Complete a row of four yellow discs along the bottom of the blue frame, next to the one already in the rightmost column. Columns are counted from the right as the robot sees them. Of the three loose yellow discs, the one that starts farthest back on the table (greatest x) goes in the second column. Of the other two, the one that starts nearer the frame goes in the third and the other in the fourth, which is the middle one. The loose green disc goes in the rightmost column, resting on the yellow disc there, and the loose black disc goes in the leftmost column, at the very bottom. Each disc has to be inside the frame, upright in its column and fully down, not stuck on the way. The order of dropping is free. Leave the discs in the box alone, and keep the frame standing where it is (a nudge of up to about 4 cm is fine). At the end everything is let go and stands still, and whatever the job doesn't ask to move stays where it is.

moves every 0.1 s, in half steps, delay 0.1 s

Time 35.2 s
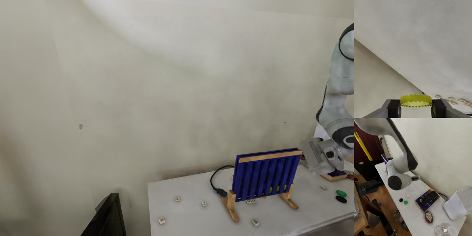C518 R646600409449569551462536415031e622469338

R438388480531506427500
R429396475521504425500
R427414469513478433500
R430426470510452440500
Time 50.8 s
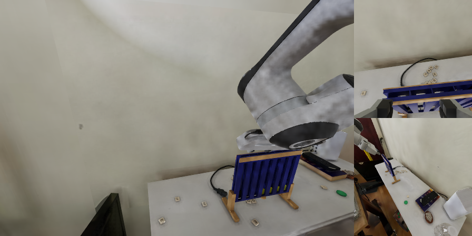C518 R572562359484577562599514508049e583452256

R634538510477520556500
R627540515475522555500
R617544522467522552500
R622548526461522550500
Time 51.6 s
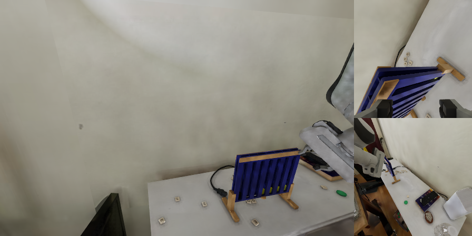C518 R623580366454576545551565443049e599445299

R602554522461562546500
R598552522464560547500
R593554522465558549500
R594554523465556549500
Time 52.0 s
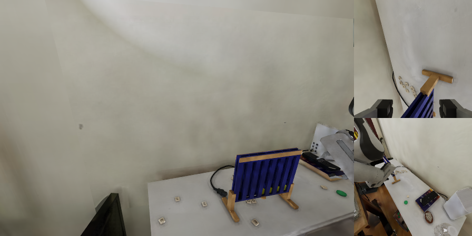C518 R643590370451573548501556417049e605455321

R596554523463554550500e593562594
R597554524462554552500e604562580
R600558527465550549500
R604564526468546545500
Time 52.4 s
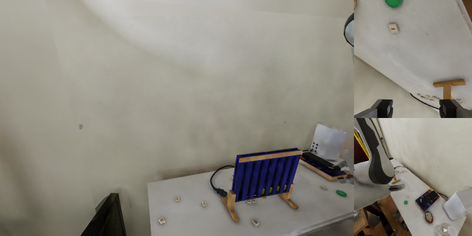C518 R664601375446567552448523417049e623469339

R590570525476528530500
R583568524487512515500
R561558519494504505500e559560519
R541552512e549548511
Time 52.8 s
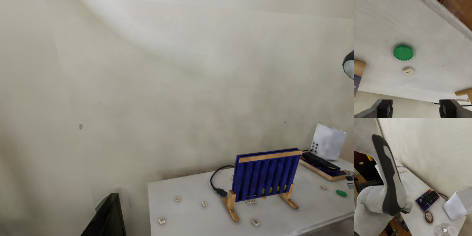C518 R684615379445564553431501428049e639485349

R518536505
R506526504
R495512502
hold
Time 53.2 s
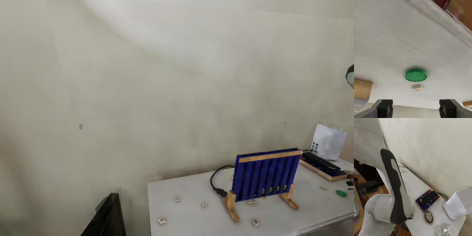C518 R688622381445564553431500428049e645492350

hold
hold
R495512502
R488524508
R485534511
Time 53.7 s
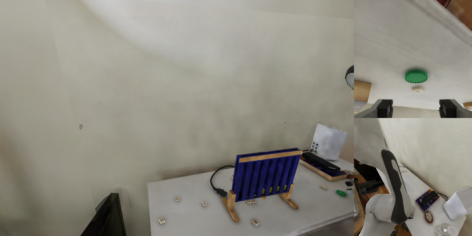C518 R687623381444564553431500428049e645493351

R488534512
R494524507
R497518503
R501512502500500500495
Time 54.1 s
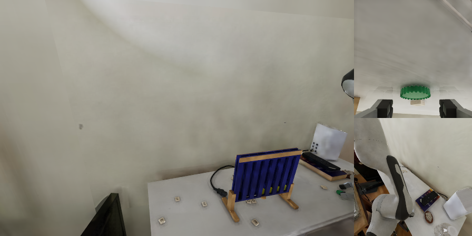C518 R685629383444564553431500427049e645498351

R501510502500500500495
R501506502500500500494
R500502500500500500494
R500500500500500500494
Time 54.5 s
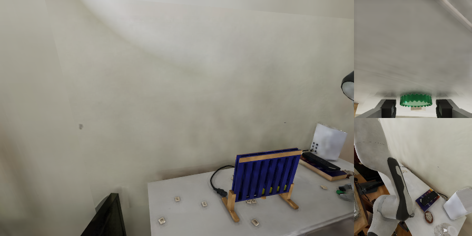C518 R685631383445564553431500427034e645499352

R500500500500500500494
R500500500500500500494
R500500500500500500495
R500500500500500500494
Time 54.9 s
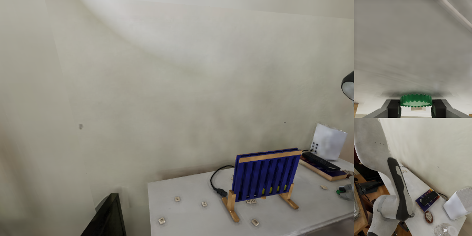C518 R685631383445564553431500427031e645499352

R500500500500500500495
R501484497500500500495
R502470495500500500507
R486432493505496496500
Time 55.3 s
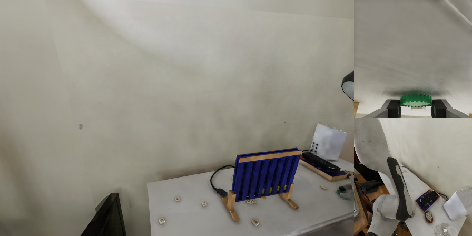C518 R686629383445564553431500428031e644497351

R470408492510494489500
R442398493524480465500
R430404494534466443500e405384455
R419416495534458434500e399392442
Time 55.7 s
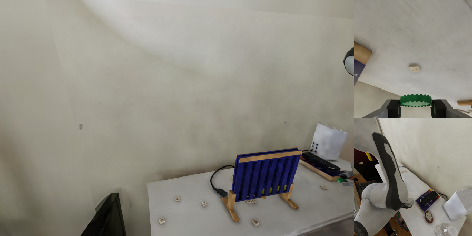C518 R677610382452567556447529420031e633478345

R423420495532456435500
R429424493528454437500
R425426490526450436500
R421424490526448436500
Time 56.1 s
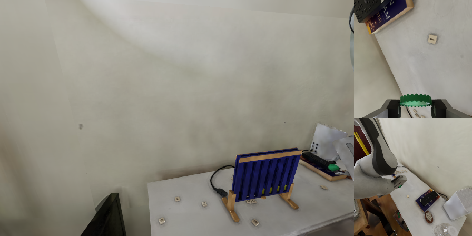C518 R661594382466575556502561421031e615459330

R421424490527448438500
R423428484526448440500
R421428485526448440500e482436392
R417428482523446439500e495440391
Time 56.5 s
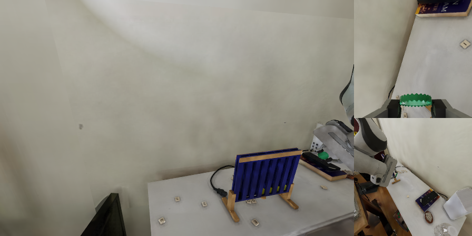C518 R646581380476577559554561442031e604447311

R418428480520446438500
R419434477519444439500
R419438477517444440500
R423448475514446448500
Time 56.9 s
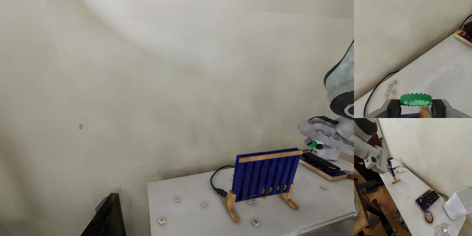C518 R628567377486578562594531483031e601439290

R428456477513448455500
R439490481508462470500
R450514487505478482500
R477528497501492493500
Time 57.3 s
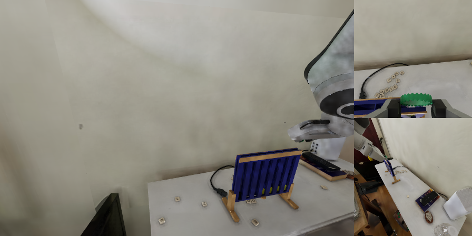C518 R612562372488577563598501519031e591443273

R491522504e459532497
R502512505e476520500
R499504503
hold
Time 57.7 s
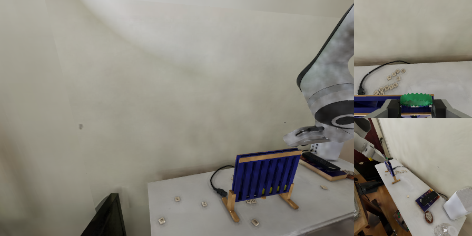C518 R611565372488577563598500519031e585448272

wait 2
R501504502
R501510502500498500500
R501512502
R501512502e478522495
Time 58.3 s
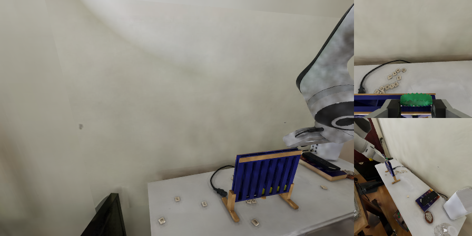C518 R611566373488577562598500520031e584448272

R498510501e476522491
R500512500
R500512500
R503510501
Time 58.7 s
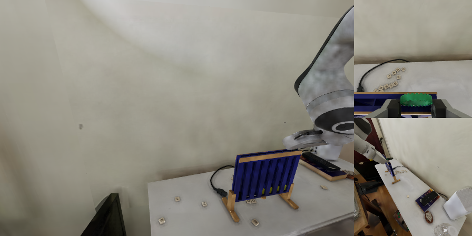C518 R611568373488577562598500520031e581452271

R501512502
R498508501e484518494
R498504501e486514493
hold
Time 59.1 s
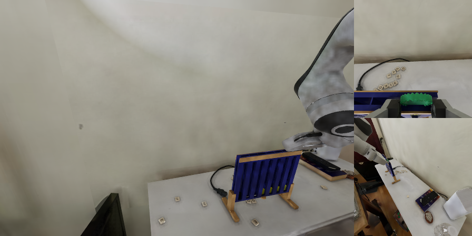C518 R611569373488577562598500520031e579453272

hold
hold
hold
R500498500500500500515
R502496499500500500515
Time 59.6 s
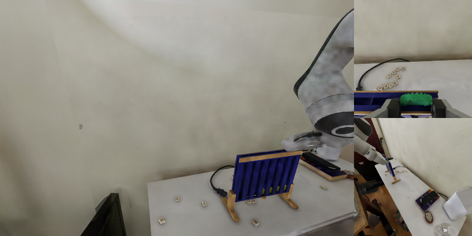C518 R611569373488577562598500520033e579454271

R499486494500500500524
R496476486500500500513
R471462456493500499508
R452454432485500496500
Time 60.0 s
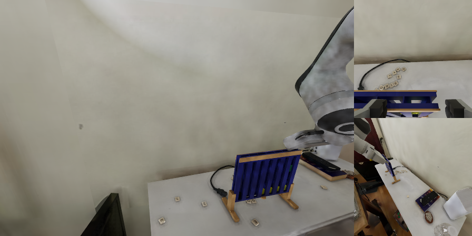C518 R610565370488578561598500520061e585448268

R426460408479500496500
R417470404479500496500
R428484418480500496500e581456505
R441488437485502496500
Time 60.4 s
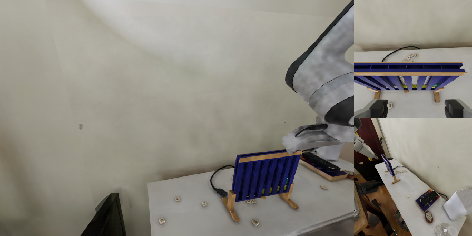C518 R595560353490586550598500520060e601437263

R463494462493502499500
R477498473
R491500491
R497500497
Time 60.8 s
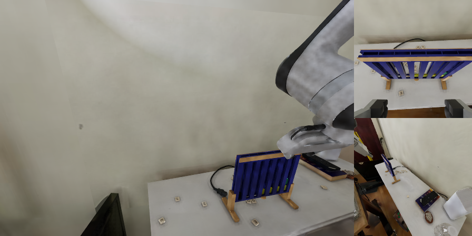C518 R588559345491588546598500520060e608434264

hold
hold
hold
hold
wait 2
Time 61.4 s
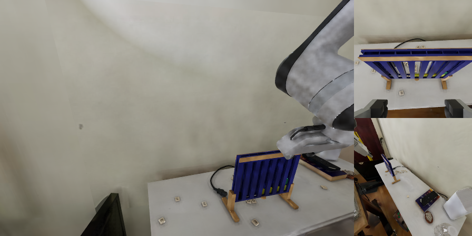C518 R588559345491588546598500519060e607434264

hold
hold
hold
hold
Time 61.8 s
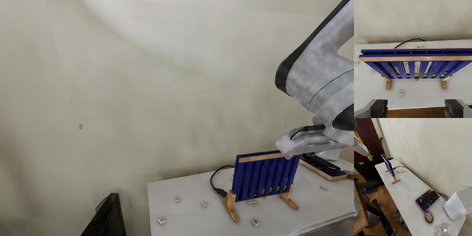C518 R588559345491588546598500519060e607434264

hold
hold
hold
hold
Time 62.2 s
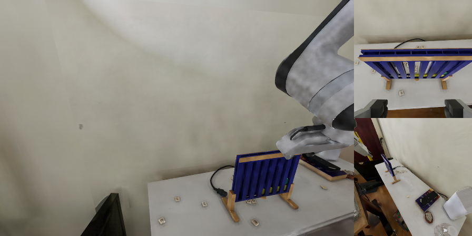C518 R588559345491588546598500519060e607434264

done
